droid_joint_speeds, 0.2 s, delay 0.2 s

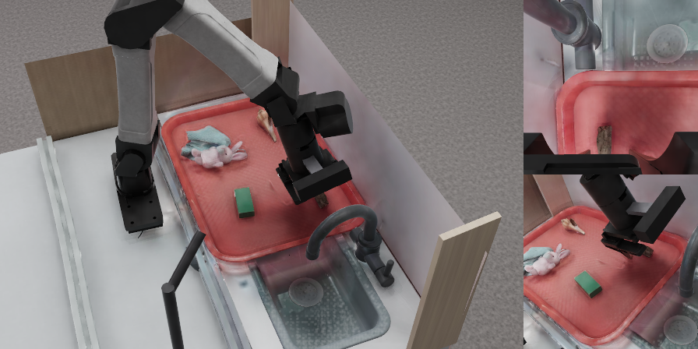R joints -22 96 52 -27 5 65, 313 -101 30, 27 -21 -94, -96 -7 -26, 50. Camera -11 -872 904, 20 68 -71, 96 -28 0

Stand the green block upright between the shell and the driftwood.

[-0.53, -0.19, 0.08, -0.97, -0.45, -0.29, 0.22]
